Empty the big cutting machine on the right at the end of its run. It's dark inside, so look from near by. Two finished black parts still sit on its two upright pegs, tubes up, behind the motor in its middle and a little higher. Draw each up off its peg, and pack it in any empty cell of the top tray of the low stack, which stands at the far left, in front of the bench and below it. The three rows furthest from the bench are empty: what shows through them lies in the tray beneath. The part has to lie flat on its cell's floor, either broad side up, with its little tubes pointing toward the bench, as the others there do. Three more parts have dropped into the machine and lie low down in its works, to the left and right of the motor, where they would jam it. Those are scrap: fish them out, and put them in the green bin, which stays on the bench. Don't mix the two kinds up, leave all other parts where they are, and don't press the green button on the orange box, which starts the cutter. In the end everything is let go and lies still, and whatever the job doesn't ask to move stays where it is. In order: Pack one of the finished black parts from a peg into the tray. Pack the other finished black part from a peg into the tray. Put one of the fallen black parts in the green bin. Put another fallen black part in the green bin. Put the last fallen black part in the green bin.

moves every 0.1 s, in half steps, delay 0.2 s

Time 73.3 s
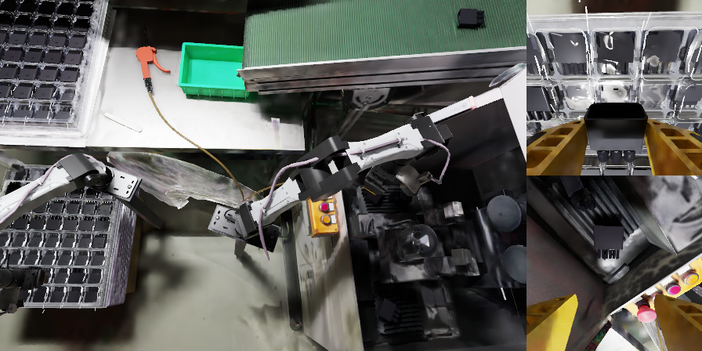C571 R605709321503600492441495419072 L329808252502600501400502501050

R519522486492502500500
R517520486494502500500
R517520486494502502500
R517520486492502502500
R515522487492500502500
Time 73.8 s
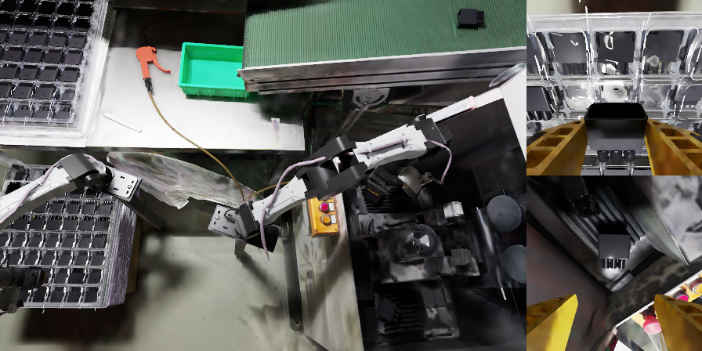C571 R608713321503599490441494420072 L329808252502600501400502501050

R508518485492500502500
R506512486492500502500
R504508486494500502500
R502508487
R500510485495500504500
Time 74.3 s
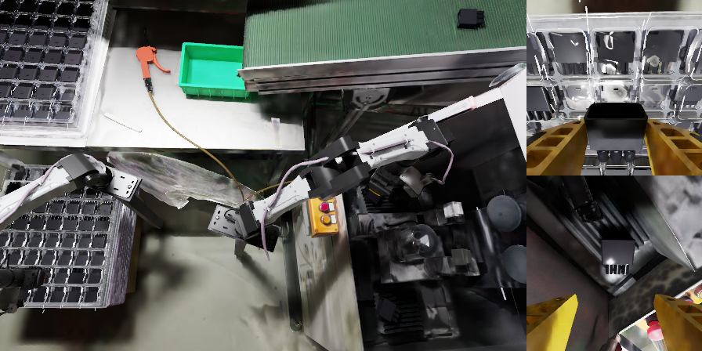C571 R611715321503599489441493420072 L329808252502600501400502501050

R500510485495500504500
R500508487
R501504491
R501502496
hold
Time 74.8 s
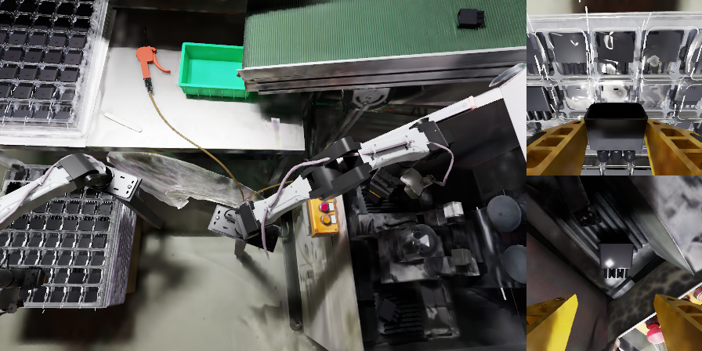C571 R611716320502599488440491420072 L329808252502600501400502501050

hold
hold
R500526494500502500500 L499514498502502499490
R502552487 L500528494
R494572481499504503507 L498534494504502501490
